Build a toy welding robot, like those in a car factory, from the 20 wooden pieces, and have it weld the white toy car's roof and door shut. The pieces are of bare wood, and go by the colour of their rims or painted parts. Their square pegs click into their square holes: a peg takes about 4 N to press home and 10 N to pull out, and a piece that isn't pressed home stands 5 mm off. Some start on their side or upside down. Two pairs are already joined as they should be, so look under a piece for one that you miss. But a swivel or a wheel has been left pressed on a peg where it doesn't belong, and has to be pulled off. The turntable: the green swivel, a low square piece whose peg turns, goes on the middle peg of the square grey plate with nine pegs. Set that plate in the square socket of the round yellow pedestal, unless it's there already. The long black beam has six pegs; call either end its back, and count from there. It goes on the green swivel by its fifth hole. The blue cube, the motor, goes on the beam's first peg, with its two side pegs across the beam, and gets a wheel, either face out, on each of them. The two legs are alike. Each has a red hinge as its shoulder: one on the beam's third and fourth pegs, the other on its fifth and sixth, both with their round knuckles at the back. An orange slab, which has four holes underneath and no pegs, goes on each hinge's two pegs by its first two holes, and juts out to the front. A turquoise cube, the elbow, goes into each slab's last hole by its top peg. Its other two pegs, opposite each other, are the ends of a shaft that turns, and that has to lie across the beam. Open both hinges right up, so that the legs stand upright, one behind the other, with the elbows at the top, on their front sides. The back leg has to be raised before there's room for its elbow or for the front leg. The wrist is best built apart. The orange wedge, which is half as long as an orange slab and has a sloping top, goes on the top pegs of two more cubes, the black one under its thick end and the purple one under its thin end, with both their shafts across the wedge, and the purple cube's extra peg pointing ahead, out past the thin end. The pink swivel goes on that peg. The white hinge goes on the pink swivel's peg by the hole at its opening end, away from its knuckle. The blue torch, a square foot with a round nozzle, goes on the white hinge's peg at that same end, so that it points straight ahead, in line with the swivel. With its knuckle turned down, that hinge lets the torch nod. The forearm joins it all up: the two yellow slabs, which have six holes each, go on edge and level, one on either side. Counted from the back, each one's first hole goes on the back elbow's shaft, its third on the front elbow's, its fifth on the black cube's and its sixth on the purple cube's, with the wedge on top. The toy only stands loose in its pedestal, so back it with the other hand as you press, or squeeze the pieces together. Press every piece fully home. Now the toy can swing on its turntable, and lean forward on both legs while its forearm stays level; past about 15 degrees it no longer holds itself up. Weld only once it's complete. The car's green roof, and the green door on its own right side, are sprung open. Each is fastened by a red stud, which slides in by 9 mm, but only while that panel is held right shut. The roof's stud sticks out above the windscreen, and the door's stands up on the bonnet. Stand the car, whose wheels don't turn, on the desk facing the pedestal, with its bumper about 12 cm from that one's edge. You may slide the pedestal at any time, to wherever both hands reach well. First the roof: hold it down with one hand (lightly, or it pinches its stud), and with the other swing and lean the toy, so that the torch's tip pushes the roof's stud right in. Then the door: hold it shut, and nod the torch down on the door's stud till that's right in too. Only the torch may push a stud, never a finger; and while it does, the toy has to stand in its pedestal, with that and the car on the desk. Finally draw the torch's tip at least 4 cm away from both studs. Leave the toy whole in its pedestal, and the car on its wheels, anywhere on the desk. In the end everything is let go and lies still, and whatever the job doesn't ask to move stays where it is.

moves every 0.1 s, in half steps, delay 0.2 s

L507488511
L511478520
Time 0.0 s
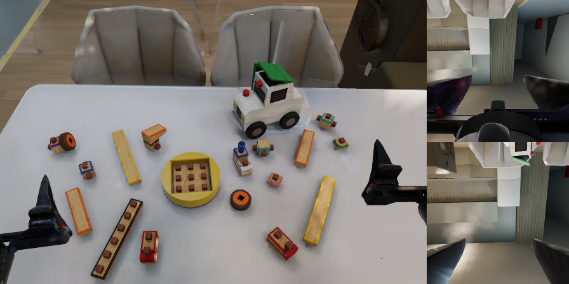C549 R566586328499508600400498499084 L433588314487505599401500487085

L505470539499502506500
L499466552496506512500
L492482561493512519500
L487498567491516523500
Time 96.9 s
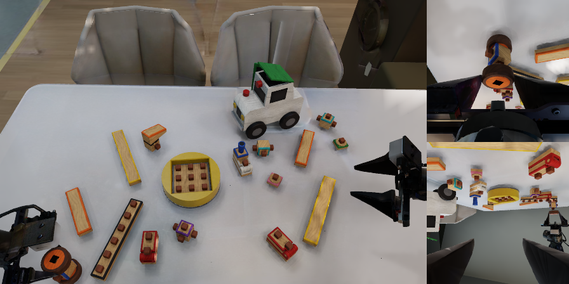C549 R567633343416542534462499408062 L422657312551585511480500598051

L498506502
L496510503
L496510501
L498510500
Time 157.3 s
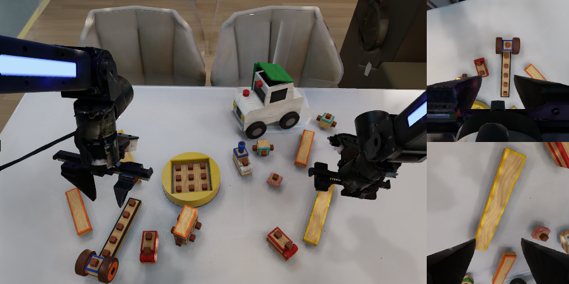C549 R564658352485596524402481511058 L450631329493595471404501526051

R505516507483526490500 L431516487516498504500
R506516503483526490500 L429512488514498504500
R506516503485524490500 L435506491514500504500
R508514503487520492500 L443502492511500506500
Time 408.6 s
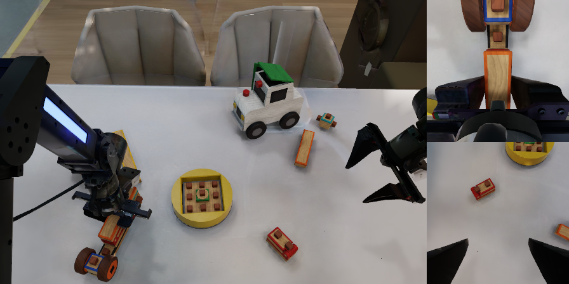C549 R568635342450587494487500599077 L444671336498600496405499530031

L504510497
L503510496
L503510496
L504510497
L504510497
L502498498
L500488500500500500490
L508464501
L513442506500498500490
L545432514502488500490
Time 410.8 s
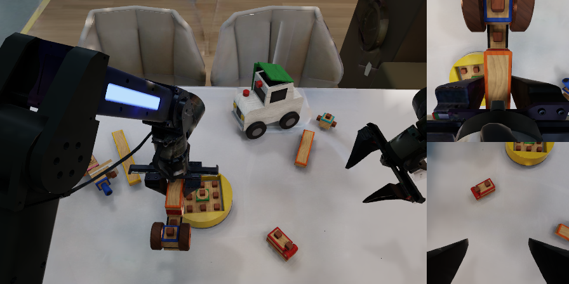C549 R568635342450587494487500599077 L481650344499600496400499503031

L539508511502488500490
L542510516502488498490
L535504513502492498490
L519510509
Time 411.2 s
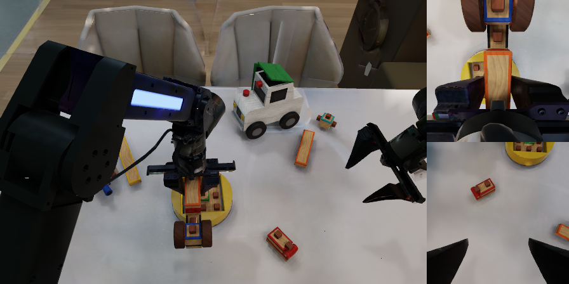C549 R568635342450587494487500599077 L489651345499600495400499496031

L509516507
L509518507
L511512510
L511510512
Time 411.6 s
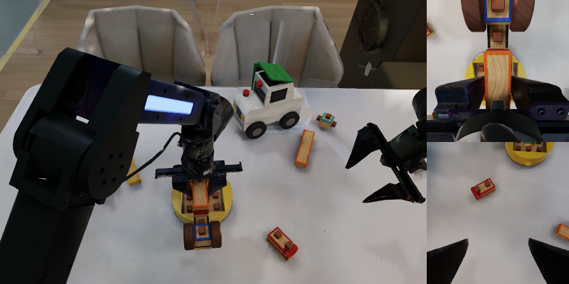C549 R568635342450587494487500599077 L491654345499600494400499493031

L509512509
L509512511
L507510511
L507504509
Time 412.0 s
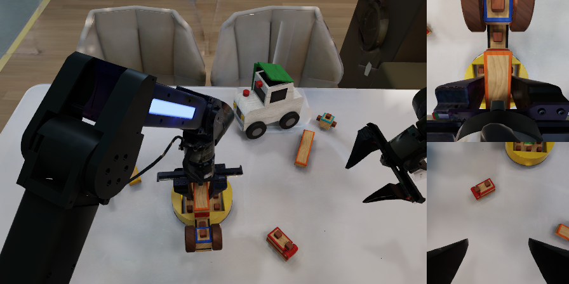C549 R568635342450587494487500599077 L492656345499600494400499493031

L507500509
L507498509
L507498507
L505498507
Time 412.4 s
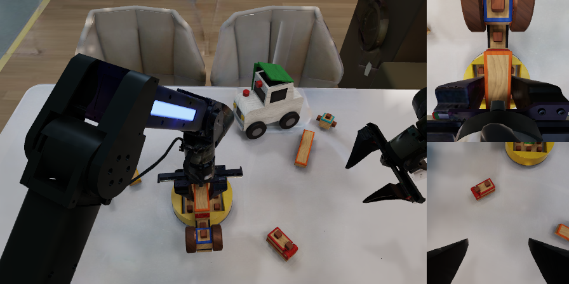C549 R568635342450587494487500599077 L492658346500600495400499493031

L505498507
L505498507
L505498505
L504498503
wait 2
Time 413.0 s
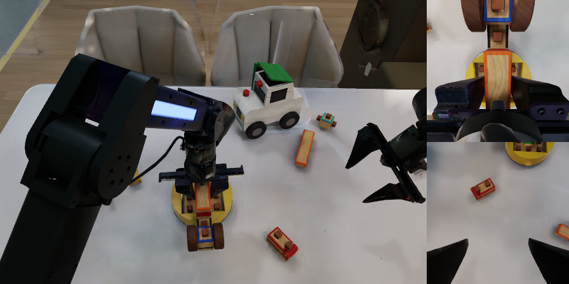C549 R568635342450587494487500599077 L493657346500600496400500493031

hold
L500504500
L498506500500502502490
L498506500
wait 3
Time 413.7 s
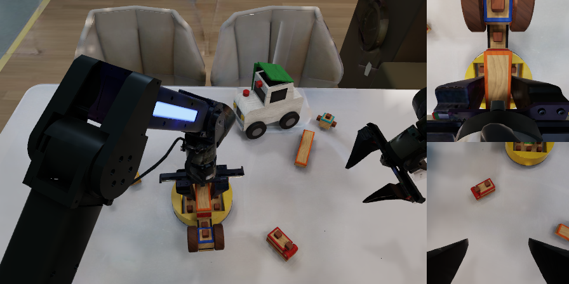C549 R568635342450587494487500599077 L493658346500600495400500493031

L498500502
L498502502498502500490
L498504502
L498504502
L498504502
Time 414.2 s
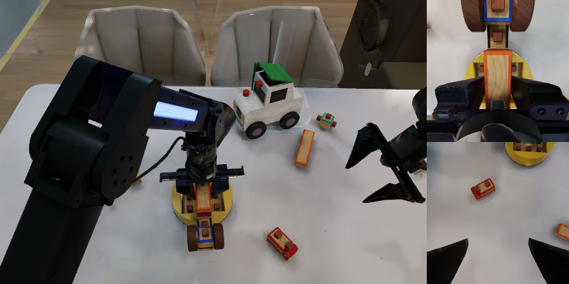C549 R568635342450587494487500599077 L493658347500600496400499494031

L500504502
L500508500
L500512500
L500510500
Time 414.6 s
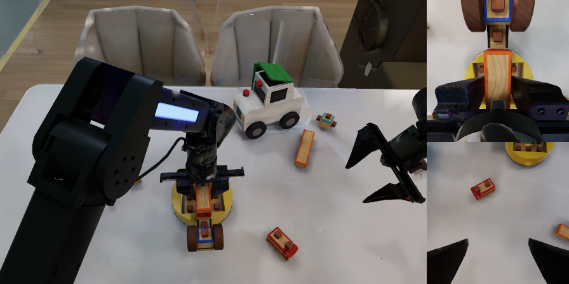C549 R568635342450587494487500599077 L493659347499600495400499494031

L500504500
hold
hold
L499508496
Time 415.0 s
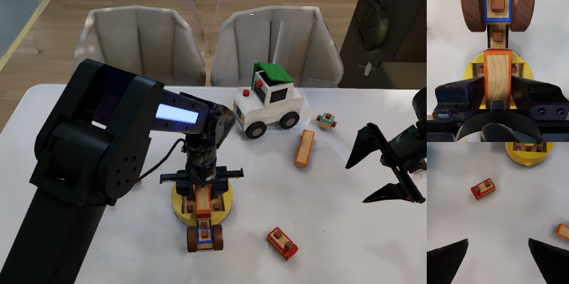C549 R568635342450587494487500599077 L492660347499600495400499494031

L497514492498500500490
L495518489496500499490
L496522485494500501490
L496520487494500501490
L494514487494500501490
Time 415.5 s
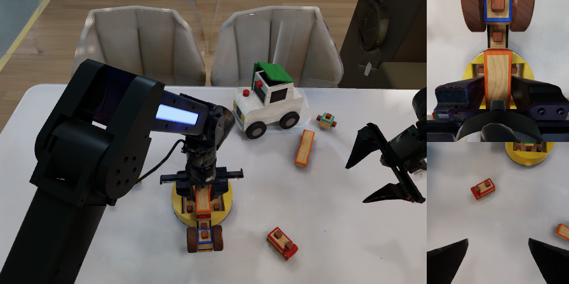C549 R568635342450587494487500599077 L492661347500600495400499494031

L496512487
L496512487
L497504496498500500490
L500494502500500498490
L502486502
L502476500
L500478500
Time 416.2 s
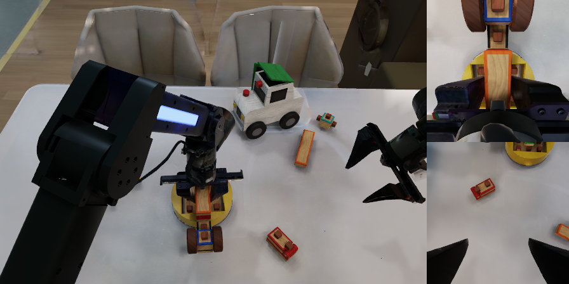C549 R568635342450587494487500599077 L492662347500600495400499494031

L500482500
L502490500
L502490500
L502490500
